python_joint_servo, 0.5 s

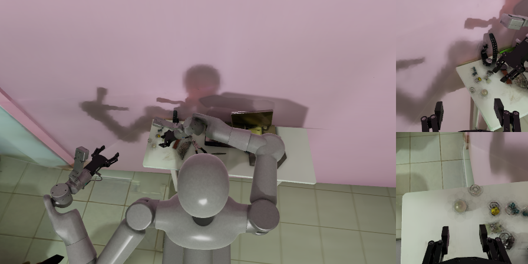R joints 92 9 -93 -82 81 45 15, 408 217 84, 7 66 -75, 99 -10 0, 42. L joints 64 33 -90 -124 -64 36 -58, 260 420 234, 87 -38 -31, -39 -92 2, 71. Camera -168 20 1206, 50 1 -87, 5 -100 2
right.servo_j([1.600, 0.153, -1.619, -1.439, 1.417, 0.778, 0.256])
right.gripper.move(0.042)
left.servo_j([1.111, 0.579, -1.579, -2.161, -1.115, 0.634, -1.008])
left.gripper.move(0.071)

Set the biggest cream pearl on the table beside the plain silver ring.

right.servo_j([1.605, 0.153, -1.611, -1.441, 1.422, 0.774, 0.261])
